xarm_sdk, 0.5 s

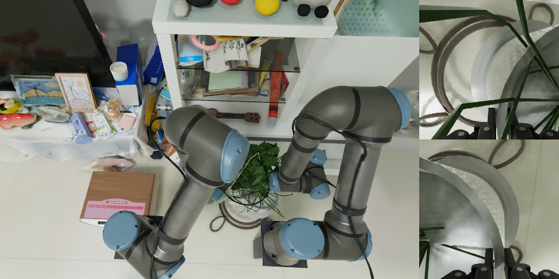R 268 -341 252, -15 23 -96, 7 -97 -24, 15. L 255 -143 255, -6 -24 -97, 7 -97 24, 15. Camera -87 2 1426, 47 2 -88, 4 -100 0
right.set_servo_cartesian([267.9, -341.2, 252.1, -166.1, 7.3, 5.8])
right.set_gripper_position(141)
left.set_servo_cartesian([254.8, -142.9, 254.9, 166.1, 4.4, 3.3])
left.set_gripper_position(143)

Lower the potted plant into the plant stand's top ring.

right.set_servo_cartesian([263.1, -322.6, 252.3, -165.9, 7.4, 5.8])
right.set_gripper_position(0)
left.set_servo_cartesian([248.7, -125.4, 255.8, 165.9, 4.6, 3.2])
left.set_gripper_position(0)
